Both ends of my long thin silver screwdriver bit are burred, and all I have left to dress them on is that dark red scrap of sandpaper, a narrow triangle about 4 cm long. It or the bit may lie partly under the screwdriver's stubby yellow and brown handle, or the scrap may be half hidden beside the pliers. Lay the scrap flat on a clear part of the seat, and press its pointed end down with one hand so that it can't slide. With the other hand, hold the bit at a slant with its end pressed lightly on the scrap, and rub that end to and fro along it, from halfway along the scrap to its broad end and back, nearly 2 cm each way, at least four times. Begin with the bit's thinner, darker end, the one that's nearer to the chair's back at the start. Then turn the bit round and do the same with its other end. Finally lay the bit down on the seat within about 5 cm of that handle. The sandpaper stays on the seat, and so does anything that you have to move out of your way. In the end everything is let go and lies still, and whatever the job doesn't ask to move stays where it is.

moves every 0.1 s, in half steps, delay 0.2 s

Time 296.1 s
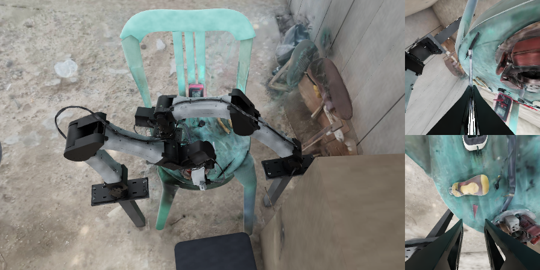C559 R469752389498600500600502494039 L513744377557568546418550528005

R508504500 L506490499501502494495
R504498501 L506492499501502494495
R502496502 L506492499501502494495
R502496502 L506492499501502494495
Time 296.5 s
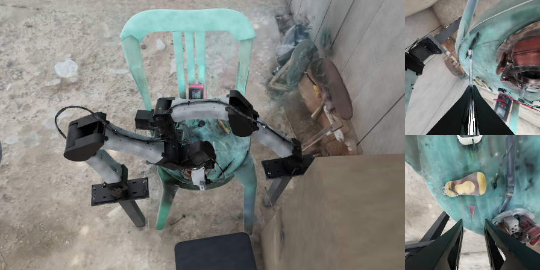C559 R471754389501600499600499494039 L514744377557568546418550528005

R502496502 L503494497
R502496502 L503494497
R502496502 L502496498
R500496502 L502496498
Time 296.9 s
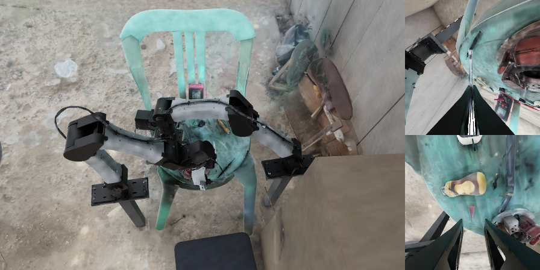C559 R471754389502600499600498494039 L514743377558568546419550529005

R500496502 L502496498
R498496502 L503496497
L503496497
L503496497
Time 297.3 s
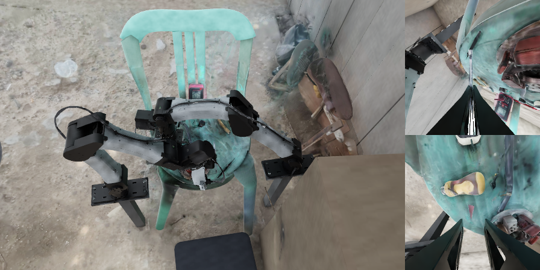C559 R471753389502600499600498494039 L514743377558567546419551529005

L503496497
L503496497
L502498498
hold
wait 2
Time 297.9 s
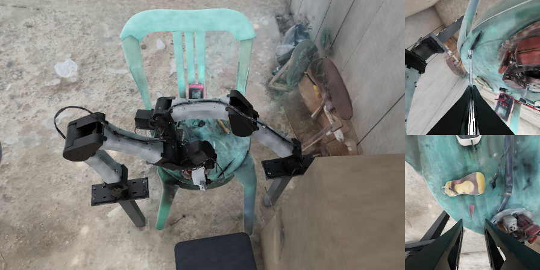C559 R471753389502600499600498494039 L514743377559567546419552529005

hold
hold
hold
R500506500500502500500
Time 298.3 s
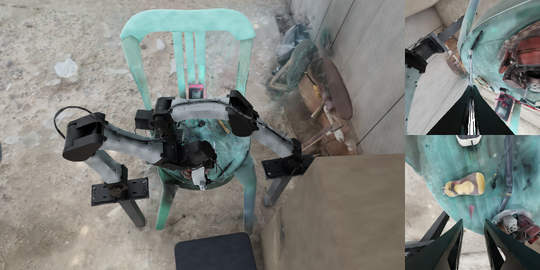C559 R471753389502600500600498494039 L514743377559566546420552529005

R500512498
R500518498500504500500
R500518498
R500524498
R500526498
R499530496498502500500
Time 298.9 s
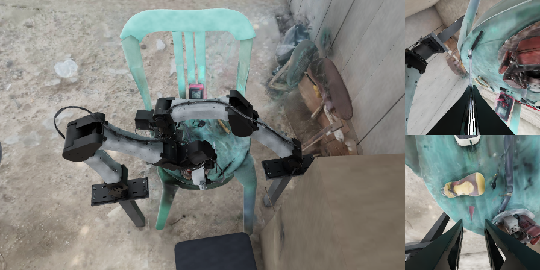C559 R471754389502600500600498492039 L514743377559566546420552529005

R499526496
R497526497
R497526495
R497526495498502500500
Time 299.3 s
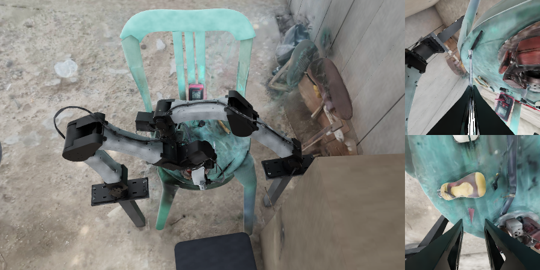C559 R471757389502600500600498491039 L514743377559566546420552529005

R499528494
R497528495
R499526494
R499526494
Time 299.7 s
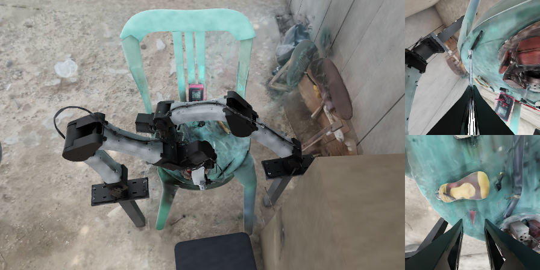C559 R470759389502600500600498491039 L514743377559566546420552529005

R501526494
R501526494
R501526494
R499526494
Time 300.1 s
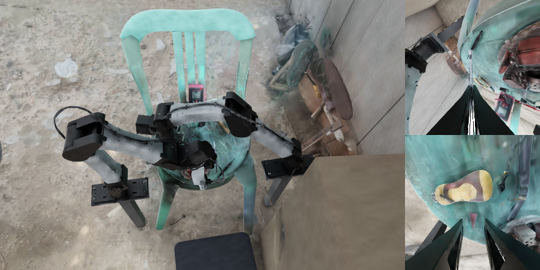C559 R470761389502600500600498490039 L514743377559566546420552529005

R501526496
R501524496
R500500500500500500500
hold
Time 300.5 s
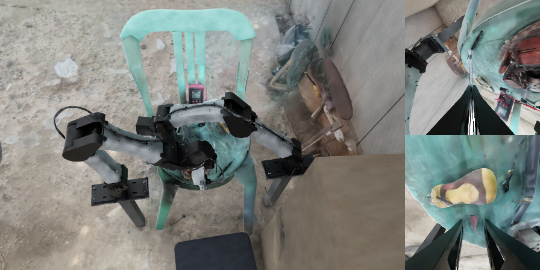C559 R470763389502600500600498490038 L514743377559566546420552529005

R500498500
hold
R500498500500500500461
R500500500500500500461
R500500500500500500485
R500500500500500500490
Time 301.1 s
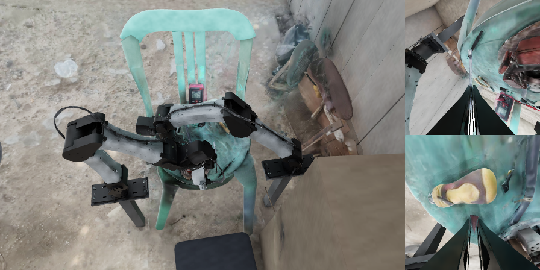C559 R470763389501600500600499490010 L514743377559566546420552529005

R500500500500500500490
R500500500500500500490
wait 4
R503466503499472506490
R504430509499442513490
R527400521501414524490
R550370530502396534490
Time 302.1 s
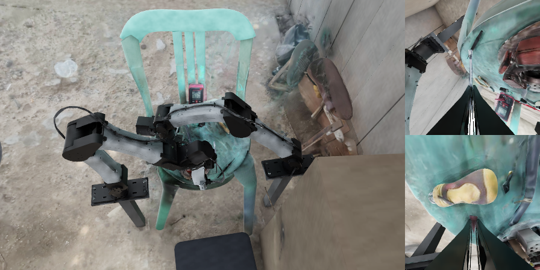C559 R470762389502600500600498499010 L514743377559566546420552529005

R579372542504392538490
R585390548509392541490
R610448553510412526490
R623492556511432512490
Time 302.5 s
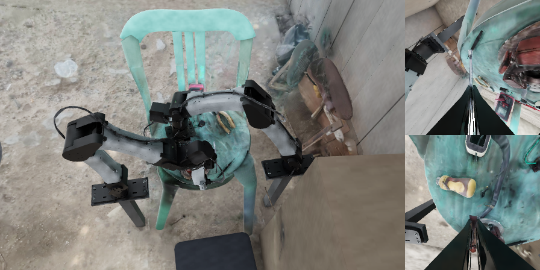C559 R485746395492600499590508544010 L514743377559566546420552529005

R617528564508460498490
R604544569505480493490
R577546560505492495490
R562542549503498497490
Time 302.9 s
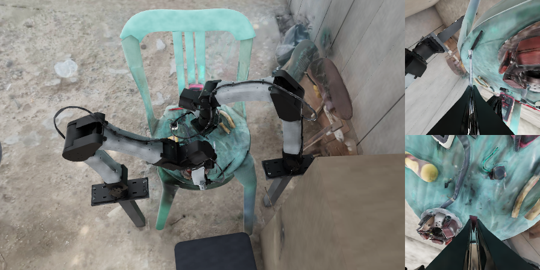C559 R508750404497600499579503562010 L514743377559566546420552529005

R540532530502498502490
R526528517501498504490
R510516508501496506490
R501506506502496508490
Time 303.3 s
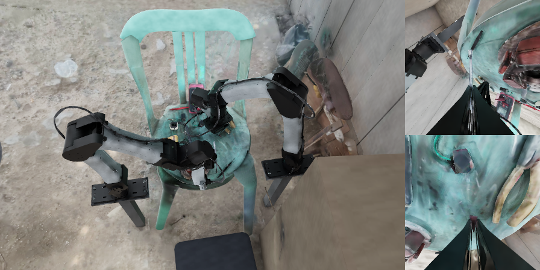C559 R519758410504600498580498560010 L514743377559566546420552529005

R495498505502496508490
R497498503502496508490
R498498502501498506490
R500498502501498506490
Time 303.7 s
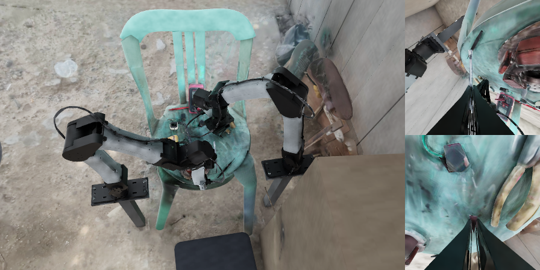C559 R519759410504600499579498561010 L514743377559566546420552529005

R500498502501498506490
R500498502501498506490
R500498500500496508490
R498500498501496512490
R498502498499496513490
R496498499499496515490
R492496500499496515490
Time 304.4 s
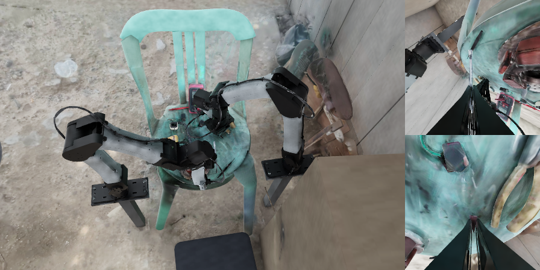C559 R520761410504600499579498561010 L514743377559566546420552529005

R492496500499498515490
R490498500499498513490
R492498500499498513490
R491500498499498513490
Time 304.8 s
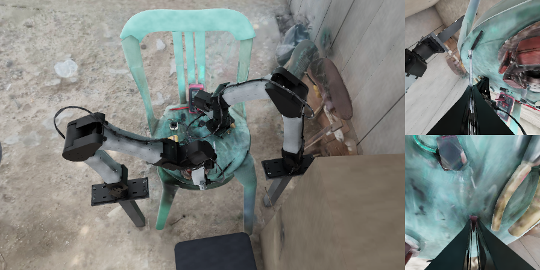C559 R520762410503600500579498561010 L514743377559566546420552529005

R495504497498498511490
R495502497498498511490
R493498497498498509490
R500500500500500500490
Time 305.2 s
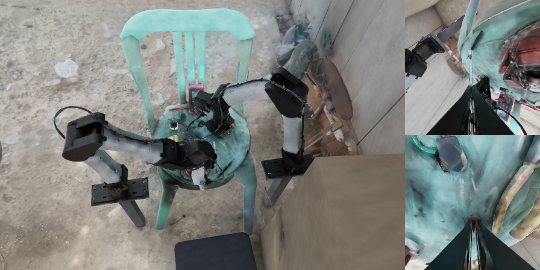C559 R519763411502600500579498561010 L514743377559566546420552529005

hold
hold
hold
hold
R500500500500500502514
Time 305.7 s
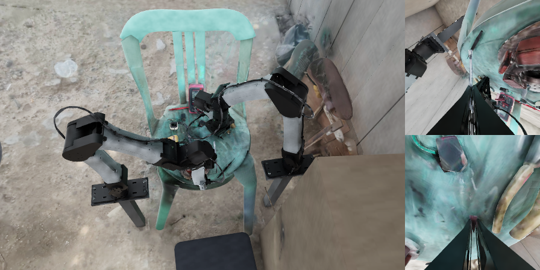C559 R519763411502600500579498561011 L514743377559566546420552529005

R500500500500500502512
R500500500500500502510
hold
hold
hold
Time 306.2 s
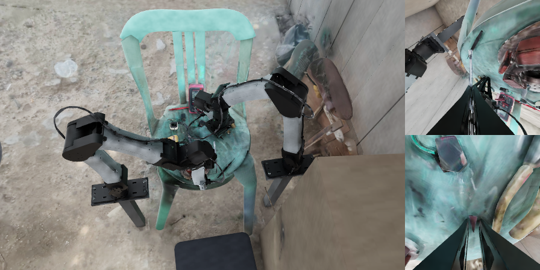C559 R519763411502600500579498561021 L514743377559566546420552529005

hold
hold
hold
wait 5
R480468504504516516500
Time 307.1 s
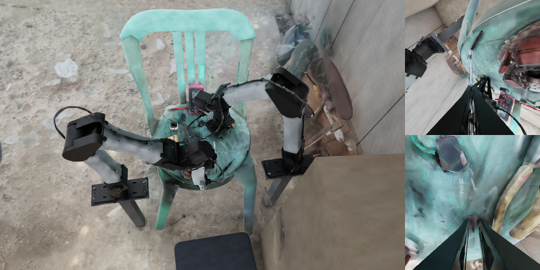C559 R519763411502600500579498561021 L514743377559566546420552529005

R461438509507530529500
R451422509510546551478
R448420508513554567478
R459440499506558572493
R459454499499558576500
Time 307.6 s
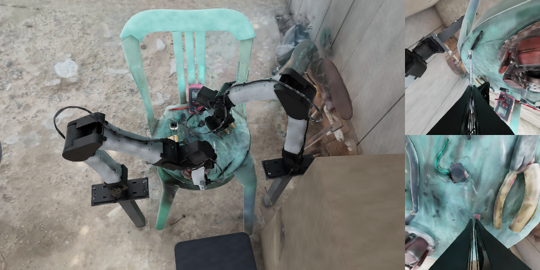C559 R516755411481598508588514545000 L514743377559566546420552529005

R457462501491556578500
R454460506486554583500
R456452512481552588500
R458446516480550593500
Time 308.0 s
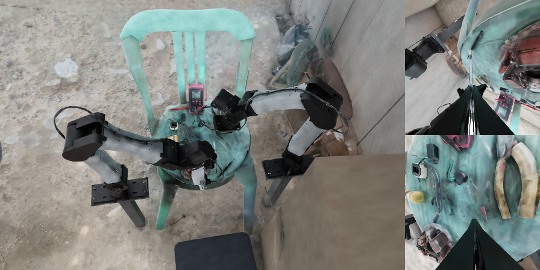C559 R516754408457589512589540522000 L514743377559566546420552529005

R473460514482542584500
R486476511485534577500
R495502507487522550500
R500520500490514529500
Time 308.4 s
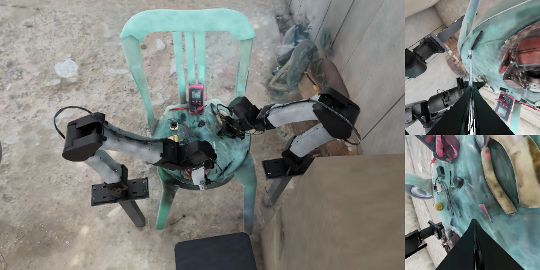C559 R518757407434573517573568495000 L514743377559566546420552529005

R483498506499506521500
R478484511502502518500
R482480510503502512500
R484482510502500510500
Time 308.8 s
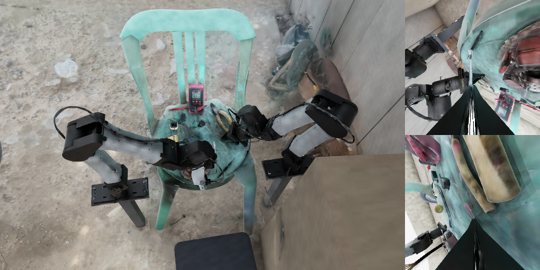C559 R520761406428567517566574487000 L514743377559566546420552529005

R486484509504500507500
R485484507504500507500
R488486509503500505500
R488486509503500505500
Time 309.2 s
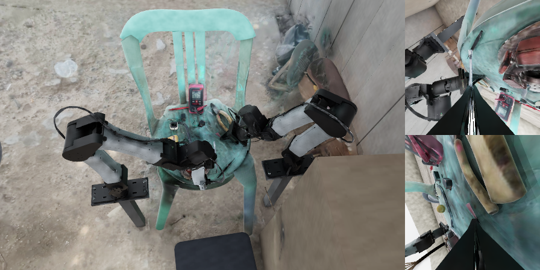C559 R519761406427567517565575487000 L514743377559566546420552529005

R487486507503500505500
R488486509503500505500
R488486509503500505500
R487486507503500505500
R488486509503500505500
R488486509503500505500
R488486509503500505500
R487486507503500505500
R487486507503500505500
R488486509503500505500
R488486509503500505500
R488486509503500505500
R487486507503500505500
R487486507503500505500
R489488507503500505500
R489488507
R491490506
R491490506
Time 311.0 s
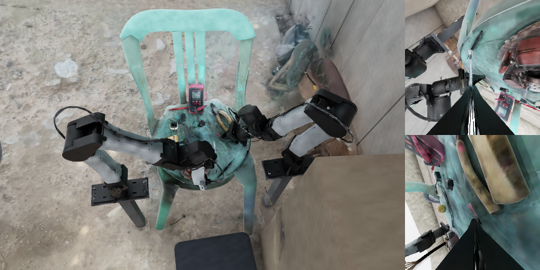C559 R519760406427566518565575487000 L514743377559566546420552529005

R491492506
R492492508
R492494510502502502500
R492492510
R492492512
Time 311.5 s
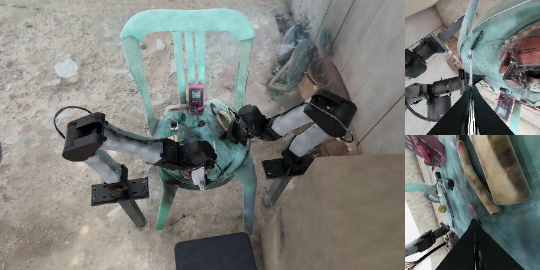C559 R519761407427566518565575487000 L514743377559566546420552529005

R491490512505502503500
R491490512505502503500
R490488510505502503500
R490488510505502503500
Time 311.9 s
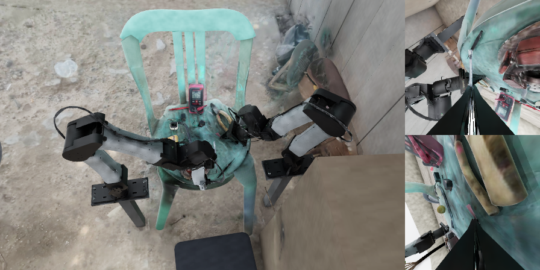C559 R519761407427566518565575486000 L514743377559566546420552529005

R490488509
R490488509
R490488510
R492488510505502503500
R492488510505502503500
R490488510
R490488510505502503500
R490488510505502503500
R492488510
R492488510505502503500
R492488510
R490488510
R490488510
R490488510
R492488510
R492488510
R492490508
R491490506
R491490506
R494492508
R493492506
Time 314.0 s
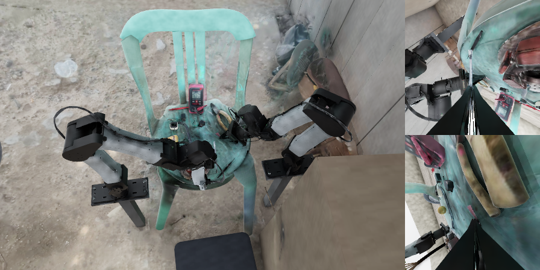C559 R519761407427566519565575487000 L514743377559566546420552529005

R495494503501500504500
R496496499498498502500
R497498495
R498502490496496501500
R500504490
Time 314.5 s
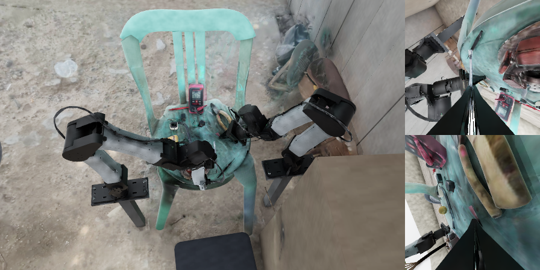C559 R519760407427566519564576487000 L514743377559566546420552529005

R502506491496496499500
R504508491495498497500
R506510490495498497500
R506512490495498495500
R508514492495498495500
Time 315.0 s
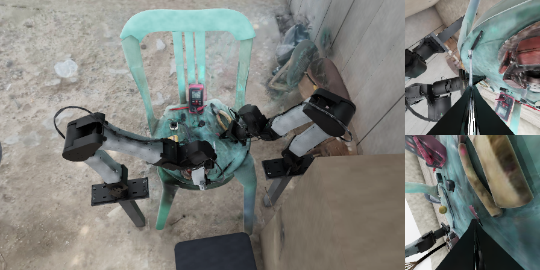C559 R519760407427566518564575487000 L514743377559566546420552529005

R510516490494498493500
R509516488492498494500
R511516487492498494500
R511516487492498494500
R511516487492498494500
R511516487492498492500
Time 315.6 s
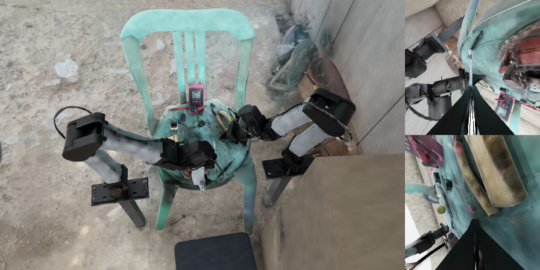C559 R519761407428567517565574486000 L514743377559566546420552529005

R513518487492498492500
R515520486492498492500
R500500500500500500500
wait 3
R493484506503500505500
R488470511509500512500
R485464514511500514500
R485462514511502514500
R492478510508502508500
